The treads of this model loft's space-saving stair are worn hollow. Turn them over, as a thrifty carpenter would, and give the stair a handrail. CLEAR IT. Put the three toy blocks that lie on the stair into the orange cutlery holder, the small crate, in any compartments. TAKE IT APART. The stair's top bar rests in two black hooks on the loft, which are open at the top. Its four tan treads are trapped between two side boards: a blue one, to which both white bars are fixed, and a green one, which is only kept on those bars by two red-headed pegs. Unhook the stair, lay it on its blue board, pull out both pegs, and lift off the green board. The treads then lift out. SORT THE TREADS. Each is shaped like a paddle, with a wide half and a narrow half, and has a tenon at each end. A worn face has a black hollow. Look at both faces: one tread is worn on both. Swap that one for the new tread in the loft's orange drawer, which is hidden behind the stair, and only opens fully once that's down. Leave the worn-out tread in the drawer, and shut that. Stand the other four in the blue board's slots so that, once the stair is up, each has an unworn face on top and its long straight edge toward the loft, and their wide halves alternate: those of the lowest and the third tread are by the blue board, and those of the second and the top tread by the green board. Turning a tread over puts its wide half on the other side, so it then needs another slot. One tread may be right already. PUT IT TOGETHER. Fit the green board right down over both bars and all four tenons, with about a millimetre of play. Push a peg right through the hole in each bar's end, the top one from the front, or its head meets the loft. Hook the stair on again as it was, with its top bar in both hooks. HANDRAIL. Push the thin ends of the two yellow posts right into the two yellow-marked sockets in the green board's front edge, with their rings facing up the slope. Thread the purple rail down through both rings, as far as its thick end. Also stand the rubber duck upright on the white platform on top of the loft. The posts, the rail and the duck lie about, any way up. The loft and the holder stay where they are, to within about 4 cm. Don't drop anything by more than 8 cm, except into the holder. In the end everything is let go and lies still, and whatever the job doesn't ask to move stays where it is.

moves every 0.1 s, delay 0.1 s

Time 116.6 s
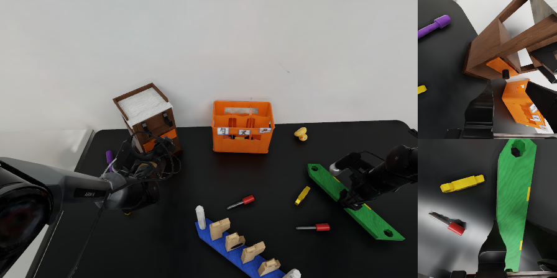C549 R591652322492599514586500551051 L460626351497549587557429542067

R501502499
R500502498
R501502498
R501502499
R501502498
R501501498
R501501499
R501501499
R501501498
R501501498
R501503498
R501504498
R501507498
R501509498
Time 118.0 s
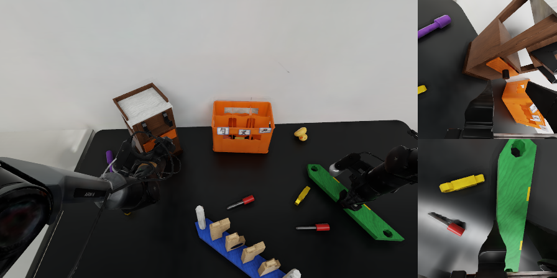C549 R591653322492599514586500551051 L460626351497549587557429542067

R501508498
R501506498500502501500
R501505498
R501504498
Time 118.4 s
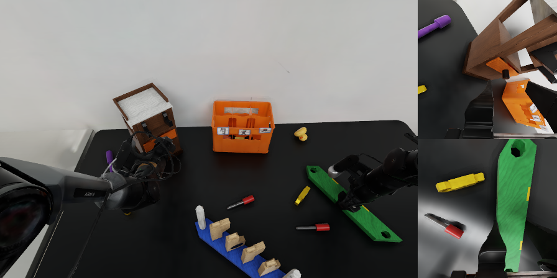C549 R591654322492599514586500551051 L460626351497549587557429542067

R501503498
R501503498
R501502498
R502502498
R502502498
R501502498
R501502498
R501502498
R501502498
R501502498
R501502498
R501501498
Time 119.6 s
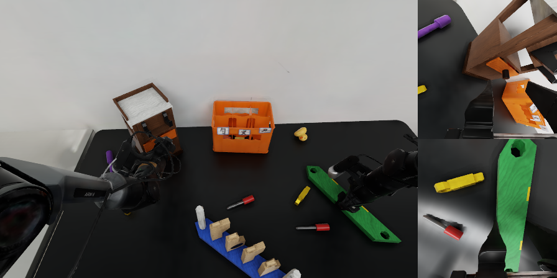C549 R591655322491599514587500550051 L460626351497549587557429542067

hold
hold
hold
hold
R500500500500501500517 L500500500500500500466
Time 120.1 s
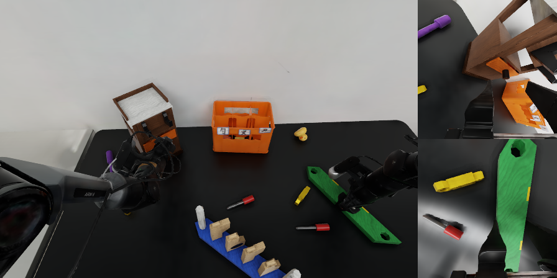C549 R591655321491599514587501549051 L460626351497549587557429542067

R500500500500501500517 L500500500500500500466
R500500500500501500510 L500500500500500500480
hold
L500500500
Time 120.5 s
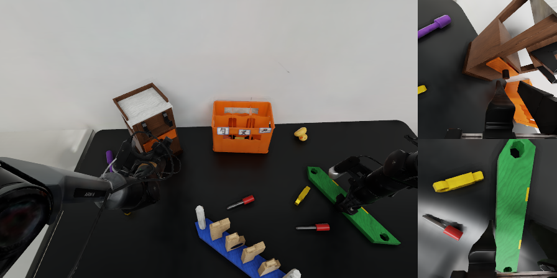C549 R591655321491599514587501549067 L460626351497549587557429542035

hold
hold
R500495499 L501500501
R501490499 L500501503
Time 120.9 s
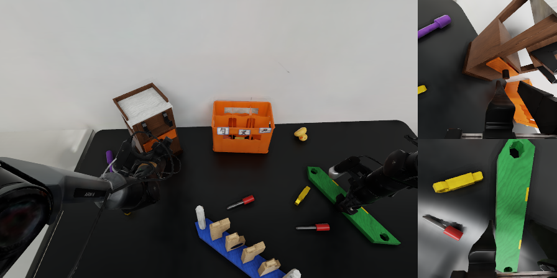C549 R591655322491599514587501548067 L460626351497549587557429542035

R501485498 L500501504
R501483497 L500501505
R501483496 L501500505
R502485497 L501500504
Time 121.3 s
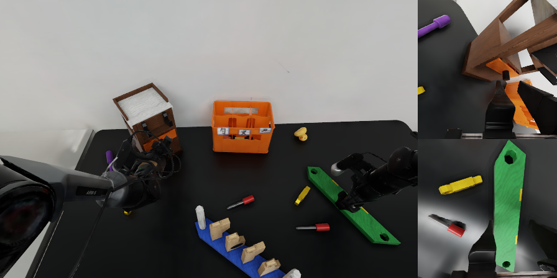C549 R591651322492598515588500548067 L459626352497549587557429542035

R502487499 L501501503
R502491500 L501502502
R502490501 L501502502
R503489502 L501501502
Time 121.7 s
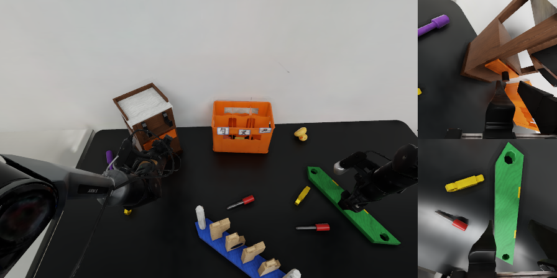C549 R592649320491599514588501548067 L459626353497549587556429542035

R503487502 L501501503
R502489503 L501501502
R502492503 L502502501
R502494503 L502502500
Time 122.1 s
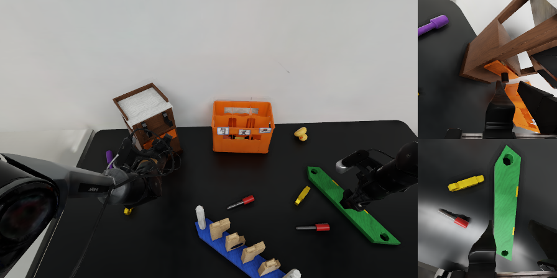C549 R592646320491599514588501548067 L459626354497549587556429542035

R502495503 L502502500
R502495503 L502502500
R502495504 L502502500
R502495504 L502502500
R501496503 L501502500
